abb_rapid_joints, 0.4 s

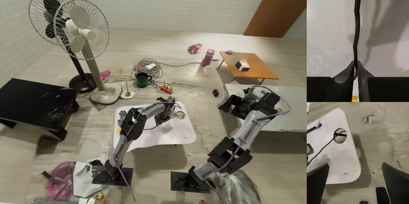R joints -45 94 102 -62 -43 -16, 336 -410 548, 78 18 -59, -6 -93 -36, 87. L joints -37 129 108 -64 0 16, 342 -19 304, 7 -5 -100, -81 -59 -3, 5. Camera -129 11 1126, 64 2 -77, 7 -100 3
T_ROB_R: MoveAbsJ [-44.6,94.2,102.4,-62.4,-42.8,-16.4], vmax, fine, tool0;
T_ROB_R: g_MoveTo 87.0;
T_ROB_L: MoveAbsJ [-37.4,128.6,107.6,-63.7,0.0,16.4], vmax, fine, tool0;
T_ROB_L: g_MoveTo 5.0;

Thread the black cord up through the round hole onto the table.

T_ROB_L: MoveAbsJ [-36.8,131.5,105.4,-64.6,-0.3,17.2], vmax, fine, tool0;
T_ROB_L: g_MoveTo 0.0;
